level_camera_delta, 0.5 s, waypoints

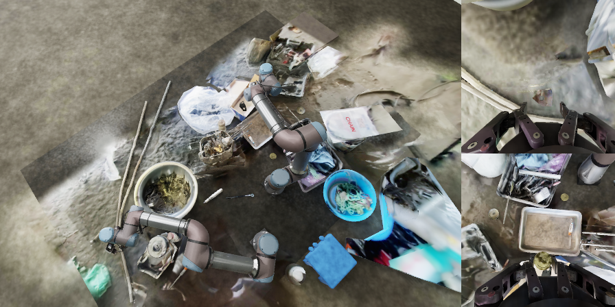R 224 1423 924, 4 100 -5, -72 0 -69, 42. L -695 1625 -5, -9 99 -6, 55 0 -83, 76. Camera 1683, 0 94 34, 100 0 0

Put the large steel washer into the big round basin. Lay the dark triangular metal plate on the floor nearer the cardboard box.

R390465449502500501490 L497549499500502500501
